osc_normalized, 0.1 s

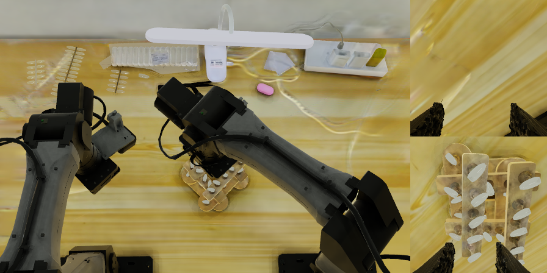R 212 10 139, 0 0 -100, -74 -67 -1, 35. L 196 234 112, -1 0 -100, -71 -71 1, 54. Camera 1 22 967, 30 0 -96, -1 -100 0

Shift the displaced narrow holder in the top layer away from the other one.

[0.004, 0.003, -0.003, 0.000, 0.000, 0.000, 0.25, 0.000, 0.000, 0.000, 0.000, 0.000, 0.000, -0.15]
